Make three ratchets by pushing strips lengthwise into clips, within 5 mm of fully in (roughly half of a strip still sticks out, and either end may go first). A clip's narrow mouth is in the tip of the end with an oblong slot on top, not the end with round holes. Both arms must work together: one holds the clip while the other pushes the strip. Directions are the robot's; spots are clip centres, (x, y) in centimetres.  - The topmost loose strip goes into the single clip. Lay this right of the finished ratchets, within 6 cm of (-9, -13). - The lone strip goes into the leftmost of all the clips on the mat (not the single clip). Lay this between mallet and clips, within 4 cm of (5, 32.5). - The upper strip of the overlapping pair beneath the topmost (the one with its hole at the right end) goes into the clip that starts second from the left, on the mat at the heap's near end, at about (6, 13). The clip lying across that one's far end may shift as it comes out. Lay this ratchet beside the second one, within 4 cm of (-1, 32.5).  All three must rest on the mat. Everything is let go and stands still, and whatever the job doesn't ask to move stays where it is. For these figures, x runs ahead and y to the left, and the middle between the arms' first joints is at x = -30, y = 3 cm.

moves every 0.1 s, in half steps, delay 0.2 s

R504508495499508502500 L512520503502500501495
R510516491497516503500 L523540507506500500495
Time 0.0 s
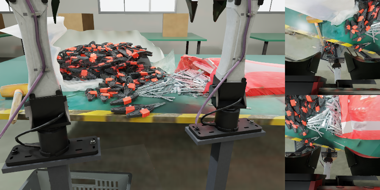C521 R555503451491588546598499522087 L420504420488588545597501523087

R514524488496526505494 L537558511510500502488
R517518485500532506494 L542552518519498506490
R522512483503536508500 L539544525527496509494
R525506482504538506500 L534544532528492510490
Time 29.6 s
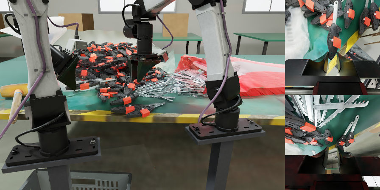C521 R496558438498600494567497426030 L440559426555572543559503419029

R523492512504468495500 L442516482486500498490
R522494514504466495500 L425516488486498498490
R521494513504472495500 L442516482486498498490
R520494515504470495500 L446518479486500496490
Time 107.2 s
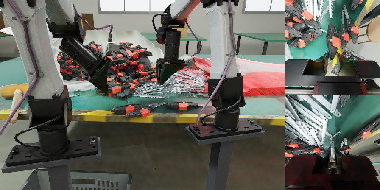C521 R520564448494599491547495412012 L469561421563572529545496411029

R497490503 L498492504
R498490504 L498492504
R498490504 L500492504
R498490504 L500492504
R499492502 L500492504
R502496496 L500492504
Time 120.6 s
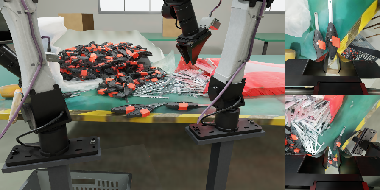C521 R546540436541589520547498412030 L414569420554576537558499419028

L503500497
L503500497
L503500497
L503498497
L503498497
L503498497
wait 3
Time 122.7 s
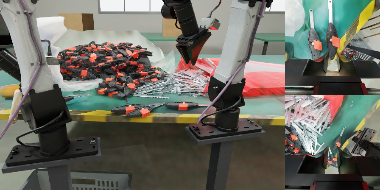C521 R546540436541589520547498412030 L416572418556575535558493419028

L489510517510502506490
L489506517510502506490
L491504516509500504490
L492504514509500504490
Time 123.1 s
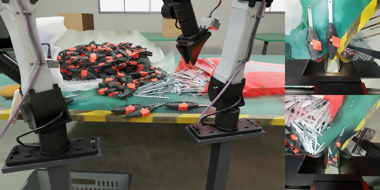C521 R546540436541589520547498412030 L416574418556575535558494419028

L492504514509502504490
L493504512507502503490
L495502511506500502490
L499500508
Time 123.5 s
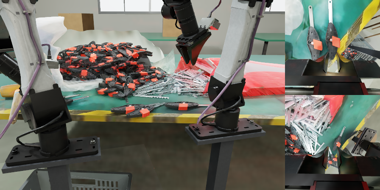C521 R546540436541589520547498412030 L415575418555575536558496419028

L500498504
L503496503
L504496502
L502496501
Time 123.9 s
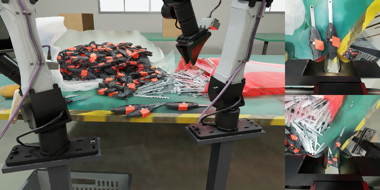C521 R546540436541589520547498412030 L414576419554575537558498418028

hold
hold
L502498501500500500514
L500498500500500500514
L500498500500500500513
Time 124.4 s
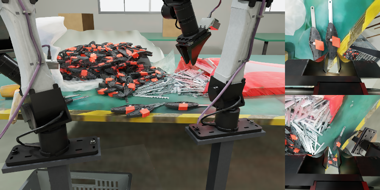C521 R546540436541589520547498412030 L414575420555575537558498419028

hold
hold
hold
hold
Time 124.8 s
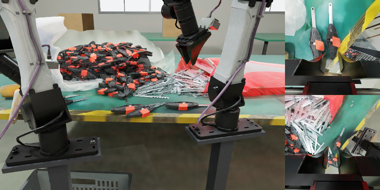C521 R546540436541589520547498412030 L415575420555574538558498419041

L489484491
L477470482
L474436480
L477408484
L502378494
L526358500
L538368503
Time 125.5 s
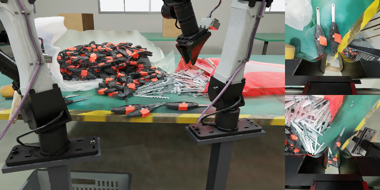C521 R546540436541589520547498412030 L410568419554574539560499420041

L545390502493504495500
L541434496490502492500
L531464489490500492500
L522480490493500495500
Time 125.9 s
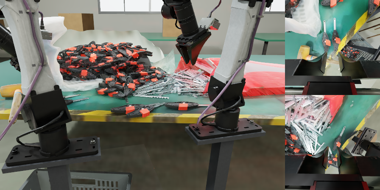C521 R546540436541589520547498412030 L412550422553575540558503419041

L516482494
L512482496
L512482496
L509482499
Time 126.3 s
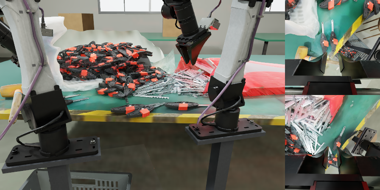C521 R546540436541589520547498412030 L413549421555575538559498419041

L504486500
L500492500
hold
hold
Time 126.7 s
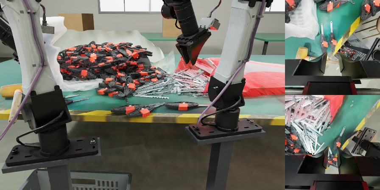C521 R546540436541589520547498412030 L415547420555575538558498419041

hold
hold
hold
hold
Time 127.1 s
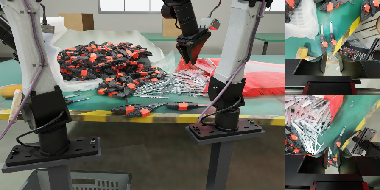C521 R546540436541589520547498412030 L415546420555575538558498419041

hold
hold
hold
hold
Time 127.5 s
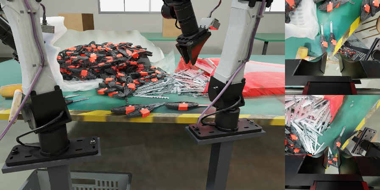C521 R546540436541589520547498412030 L415546420555575538558498419041

hold
hold
hold
hold
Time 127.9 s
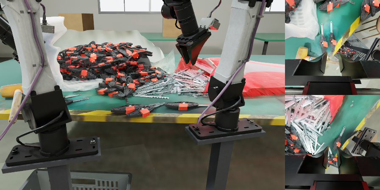C521 R546540436541589520547498412030 L415546420555575538558498419041

done
